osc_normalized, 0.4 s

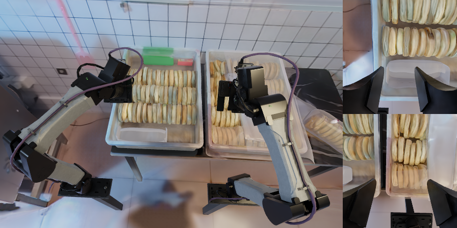R 262 -257 299, 70 0 -71, 1 -100 0, 86. L 310 164 235, 63 0 -78, 3 -100 1, 53. Camera -159 -44 922, 51 1 -86, 4 -100 2

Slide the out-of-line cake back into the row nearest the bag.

[0.000, 0.000, 0.000, 0.000, 0.000, 0.000, -1.00, -0.079, 0.329, 0.136, 0.000, -0.071, -0.006, -0.67]
